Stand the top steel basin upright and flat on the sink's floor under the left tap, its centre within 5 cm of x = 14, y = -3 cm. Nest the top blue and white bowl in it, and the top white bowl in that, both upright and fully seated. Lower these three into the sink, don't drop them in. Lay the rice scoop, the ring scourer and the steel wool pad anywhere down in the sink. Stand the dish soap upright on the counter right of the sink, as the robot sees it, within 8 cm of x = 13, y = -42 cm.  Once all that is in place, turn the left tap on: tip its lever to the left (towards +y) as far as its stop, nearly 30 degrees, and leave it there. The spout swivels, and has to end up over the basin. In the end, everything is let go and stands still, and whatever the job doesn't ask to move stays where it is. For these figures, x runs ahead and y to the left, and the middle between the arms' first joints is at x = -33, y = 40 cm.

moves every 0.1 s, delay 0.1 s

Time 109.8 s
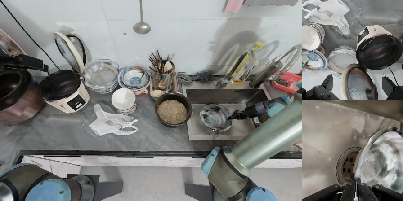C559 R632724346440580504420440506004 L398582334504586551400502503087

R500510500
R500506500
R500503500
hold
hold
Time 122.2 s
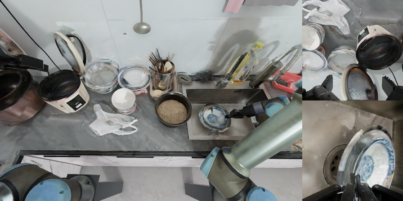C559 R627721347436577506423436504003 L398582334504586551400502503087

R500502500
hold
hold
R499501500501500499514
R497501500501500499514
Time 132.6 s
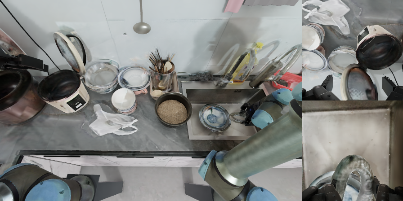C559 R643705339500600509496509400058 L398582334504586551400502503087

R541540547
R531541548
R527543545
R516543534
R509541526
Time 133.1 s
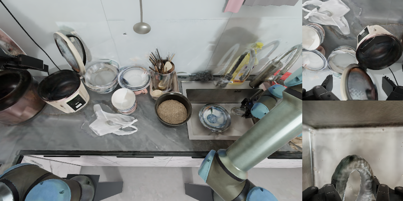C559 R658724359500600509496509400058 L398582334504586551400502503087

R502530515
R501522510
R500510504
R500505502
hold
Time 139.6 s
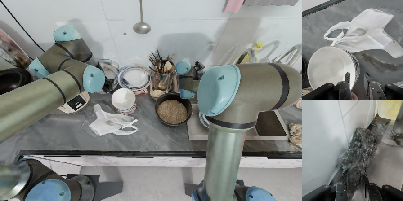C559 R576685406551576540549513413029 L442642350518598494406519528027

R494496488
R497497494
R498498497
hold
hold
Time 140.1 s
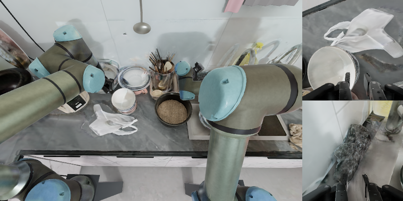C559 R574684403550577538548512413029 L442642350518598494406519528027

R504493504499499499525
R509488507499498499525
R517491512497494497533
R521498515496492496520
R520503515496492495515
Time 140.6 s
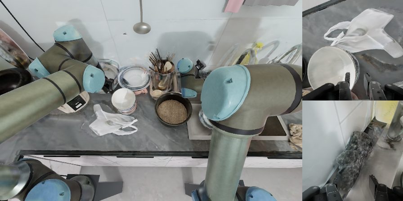C559 R579681406550577539554508416063 L442642350518598494406519528027

R516504512496494496506
R509503506498496498506
R504502503
R501502500
R501502500
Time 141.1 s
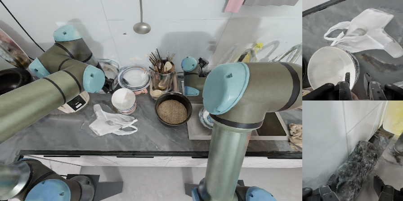C559 R583682409551576540559503419070 L442642350518598494406519528027

R501502500
R500502500
hold
hold
hold
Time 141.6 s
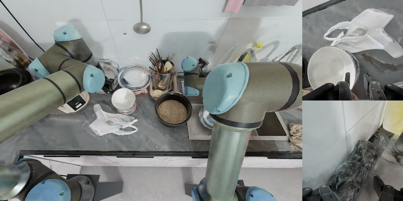C559 R583682409551577540559503419070 L442642350518598494406519528027

hold
R500501500
R500502500
R500503501
R500503501
R500502501
R500502500
R500502501
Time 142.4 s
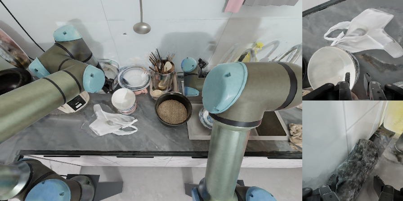C559 R583683409551577540559503419070 L442642350518598494406519528027

R500503501
R500502501
R500502500
R500502500
R500503500
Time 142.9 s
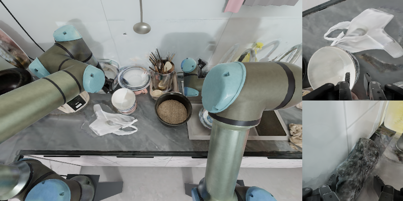C559 R583684410551577540559503419070 L442642350518598494406519528027

R500503500
R500503500
R500503500
R500503500
R500503500
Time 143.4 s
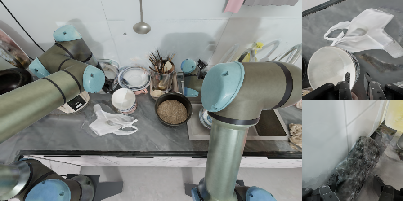C559 R583686410551577540559503419070 L442642350518598494406519528027

R500502500
R500502500
R500503500
R500503500
R500503500
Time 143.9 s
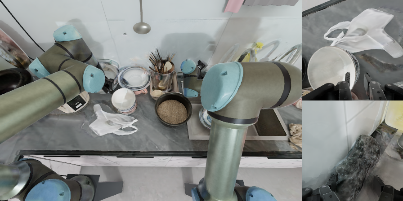C559 R583687410551577540559503419070 L442642350518598494406519528027

R500503500
R500503500
R500502499
hold
hold
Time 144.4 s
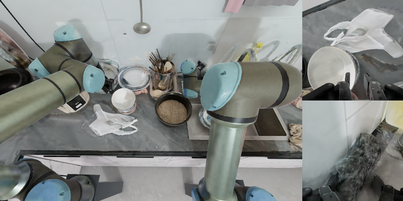C559 R583688410551576540559503419070 L442642350518598494406519528027

hold
R501500496
R501499492
R502498488
R502499486
R503502483
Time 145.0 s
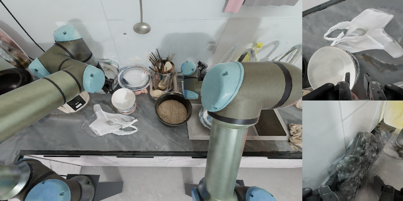C559 R583686408550576542559505419071 L442642350518598494406519528027

R500500500500500500500
R500500500
R499500506
R499500509
R499500508
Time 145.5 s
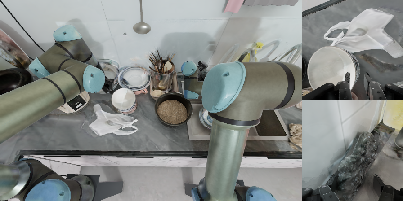C559 R583686409550576541559505419069 L442642350518598494406519528027

R499500503
hold
hold
hold
hold
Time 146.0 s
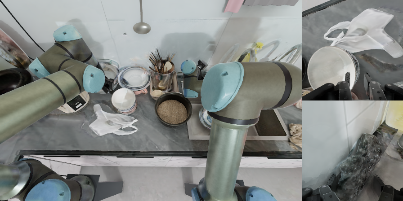C559 R582686410550576541559505419069 L442642350518598494406519528027

hold
hold
hold
hold
R499493499
R499485498
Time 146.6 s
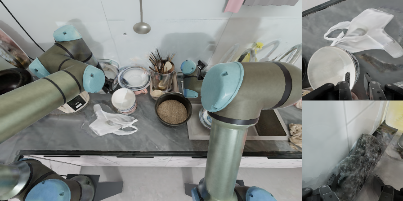C559 R582686410550576541559505419069 L442642350518598494406519528027

R499482498501500500482
R500484498501500500482
R503491495501508503466
R506495493502515506482
R510498491503524509466
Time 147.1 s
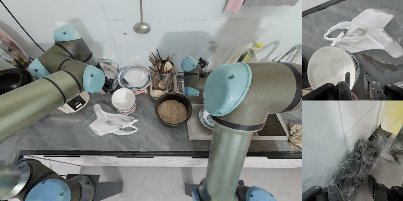C559 R583680407551577538551508415034 L442642350518598494406519528027

R512498491504527509482
R513498490503528509468
R512500491503526509483
R512507496503519507485
R511515500502512505500
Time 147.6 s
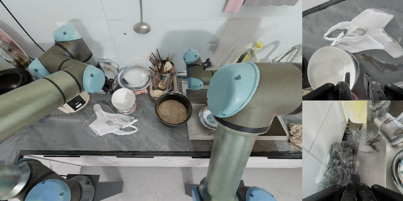C559 R588681403552583520512517402000 L442642350518598494406519528027

R508518505501505502500
R504515507
R501508506
R501503503
hold
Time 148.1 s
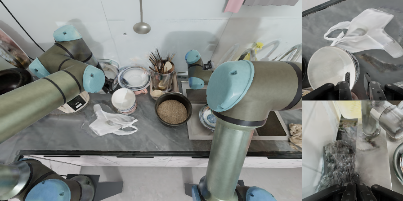C559 R590686404551584519507518402000 L442642350518598494406519528027

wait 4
R500501501
R500501502
R500500503
R500500503
R500500502
R500501502
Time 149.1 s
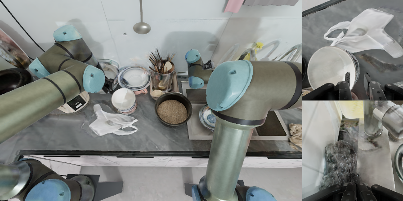C559 R590687406551584519507518402000 L442642350518598494406519528027

R500501502
R500500500
R500500500
R500499499
R500499499
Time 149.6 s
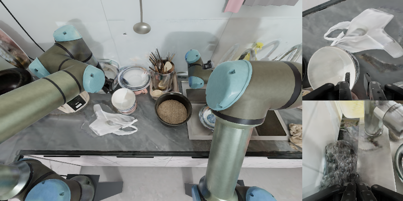C559 R590687406551584519507518402000 L442642350518598494406519528027

R500498498
R500498498
R499498498
hold
R499498500
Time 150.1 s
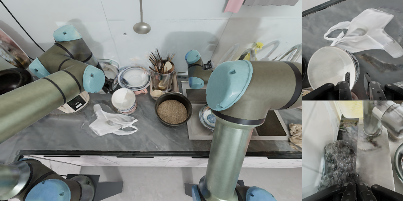C559 R590687405551584519507518402000 L442642350518598494406519528027

hold
R499498501
R499498502
R500497502
R500496501
R500494500
R500492500
R500491499
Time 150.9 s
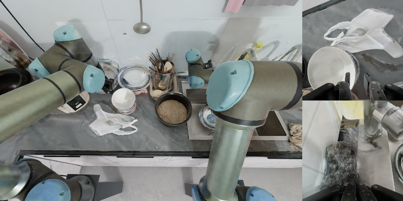C559 R590685405551584519507518402000 L442642350518598494406519528027

R500491499
R500491499
R500493499
R500495500
R500498500
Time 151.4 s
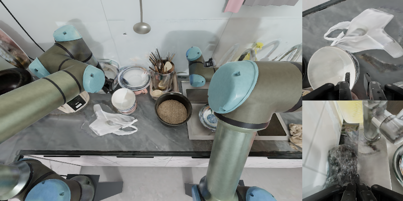C559 R590682405551584519507518402000 L442642350518598494406519528027

hold
hold
R497496500499494498514
R495492499497488496513
R492489498496480494532
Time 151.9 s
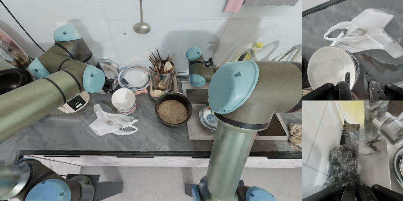C559 R589681405551583521514516402014 L442642350518598494406519528027

R491489498495477492520
R491494503496475491540
R492499507497475491533
R495505509497478492536
R495510508497482493523
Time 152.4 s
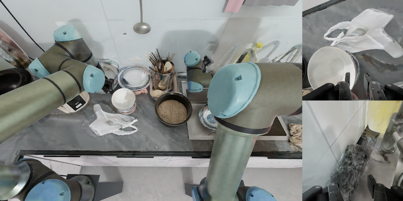C559 R586678407551578536551507414058 L442642350518598494406519528027

R497513506498490496514
R498515504499496498500
R499511501
R500506501
hold
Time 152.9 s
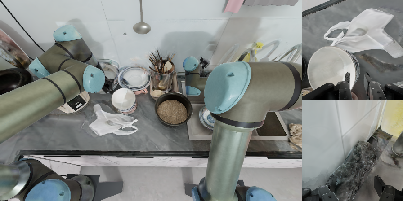C559 R585682409551577539558503419072 L442642350518598494406519528027

hold
R500502500
R500503500
R500504501
R500504501
R500503501
R500503500
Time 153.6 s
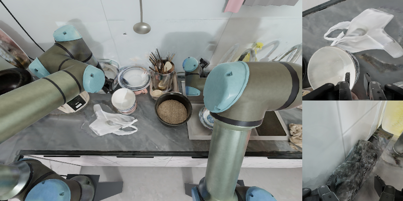C559 R585683409551577539558503419072 L442642350518598494406519528027

R500503500
R500503500
R500503500
R500503500
R500503500
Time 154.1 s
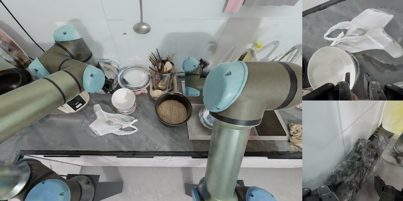C559 R585684409551577539558503419072 L442642350518598494406519528027

R500503500
R500503500
R500504500
R500504500
R500503500
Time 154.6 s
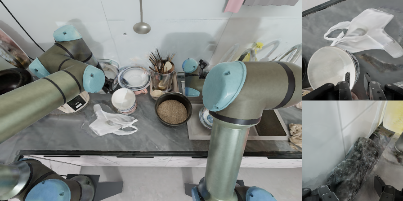C559 R585686409551577539558503419072 L442642350518598494406519528027

R500503500
R500503500
R500504500
R500503500
R500504500
